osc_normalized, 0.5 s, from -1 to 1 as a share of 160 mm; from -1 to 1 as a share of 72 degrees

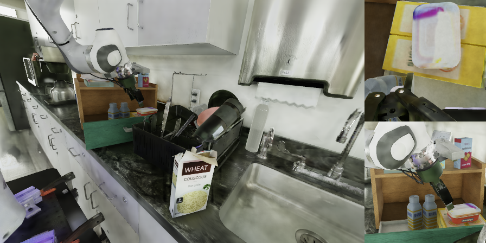R 543 169 175, 48 12 -87, -8 -98 -18, 88. Camera 91 -488 352, 75 58 -32, 63 -77 9

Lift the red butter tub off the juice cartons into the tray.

[0.002, 0.002, 0.006, 0.001, -0.004, 0.004, -0.99]
